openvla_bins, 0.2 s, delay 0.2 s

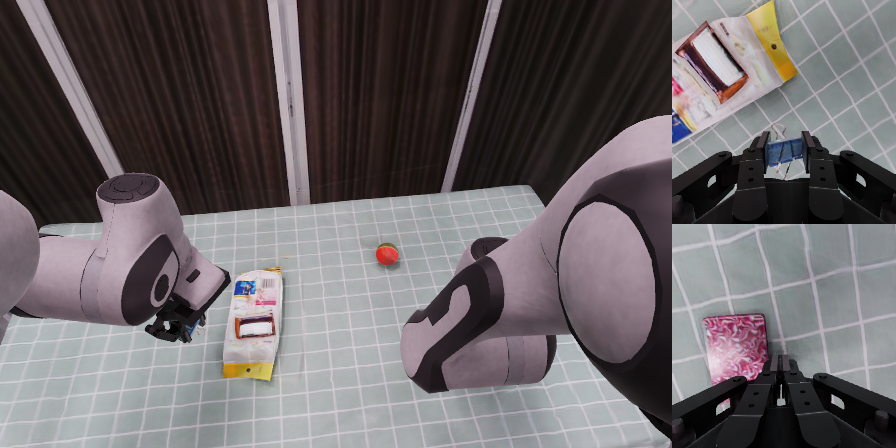R 208 254 813, 1 67 75, -7 74 -66, 1. L -250 175 781, -1 67 74, -48 64 -59, 28. Camera 809, -1 -66 -75

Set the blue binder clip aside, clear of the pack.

128 129 130 128 128 128 0 113 140 119 128 116 115 0
